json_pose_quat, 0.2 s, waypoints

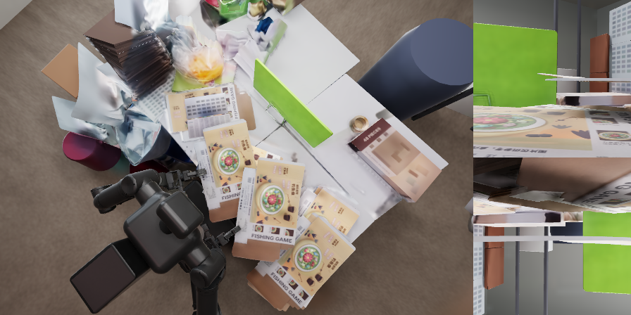R 162 -217 147, 99 -13 -1, 1 0 100, 4. L 224 155 143, 90 -43 1, 0 -1 -100, 45. Camera 253 -105 1484, 13 14 -98, 75 -66 0
{"right": {"position": [0.162, -0.217, 0.147], "rotation": [0.529, 0.533, 0.470, 0.465], "gripper": 0.004}, "left": {"position": [0.224, 0.155, 0.143], "rotation": [0.378, -0.380, 0.593, -0.601], "gripper": 0.045}}

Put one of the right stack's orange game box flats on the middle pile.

{"right": {"position": [0.201, -0.190, 0.149], "rotation": [0.477, 0.476, 0.521, 0.523], "gripper": 0.000}}
